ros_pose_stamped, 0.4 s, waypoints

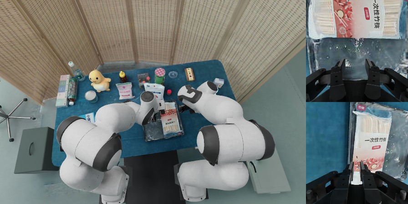R 409 -221 107, -5 35 -93, -19 91 36, 13. L 382 -21 90, 1 -10 -99, -99 -12 0, 40. Camera 12 -8 1170, 40 -1 -91, -4 -100 -1
right_pose: {position: {x: 0.4091, y: -0.2207, z: 0.1068}, orientation: {x: 0.101, y: -0.978, z: -0.182, w: 0.008}}
right_gripper: {position: 0.0128}
left_pose: {position: {x: 0.3820, y: -0.0215, z: 0.0895}, orientation: {x: 0.747, y: -0.663, z: 0.037, w: 0.033}}
left_gripper: {position: 0.0404}

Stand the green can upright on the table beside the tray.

right_pose: {position: {x: 0.4604, y: -0.1929, z: 0.1568}, orientation: {x: 0.249, y: -0.958, z: -0.145, w: 0.011}}
right_gripper: {position: 0.0712}
left_pose: {position: {x: 0.4051, y: 0.0476, z: 0.1495}, orientation: {x: 0.744, y: -0.667, z: 0.038, w: 0.032}}
left_gripper: {position: 0.0850}
